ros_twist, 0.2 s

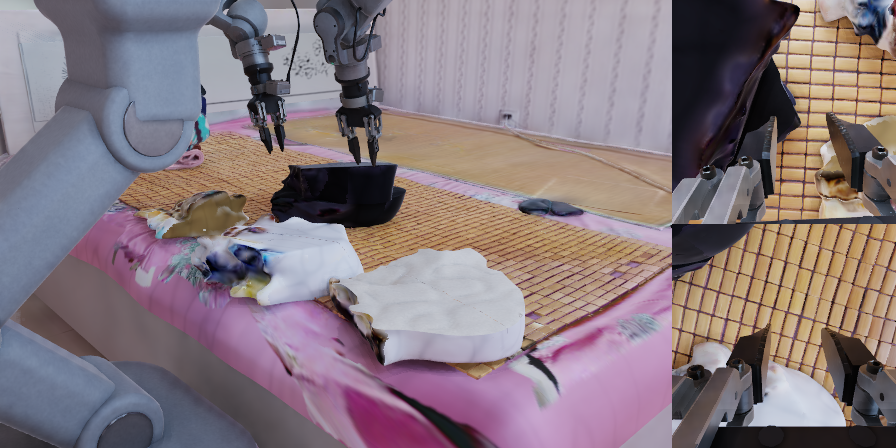R 446 -70 191, 24 3 -97, 25 -97 3, 36. L 415 198 181, -1 -31 -95, -99 -12 5, 33. Camera -481 -1021 497, 63 71 -32, 75 -66 0

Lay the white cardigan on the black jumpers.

right_twist: {linear: {x: -0.216, y: -0.117, z: -0.017}, angular: {x: 0.04, y: 0.19, z: -0.72}}
right_gripper: {position: 0.038}
left_twist: {linear: {x: -0.095, y: -0.077, z: -0.018}, angular: {x: 0.07, y: 0.13, z: 0.84}}
left_gripper: {position: 0.034}
